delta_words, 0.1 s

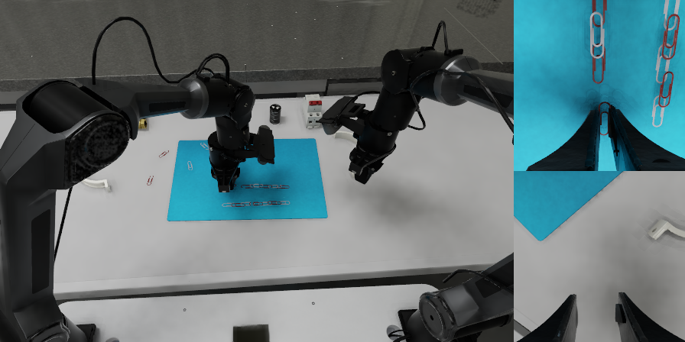R 200 497 417, 0 100 -3, 63 2 78, 26. L -61 572 451, 0 100 0, 2 0 -100, 8. Camera 596, 0 76 64, 100 0 0

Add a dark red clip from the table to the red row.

R right 0 tipaway 0 open 1 L left 3 down 8 tipaway 0 close 8
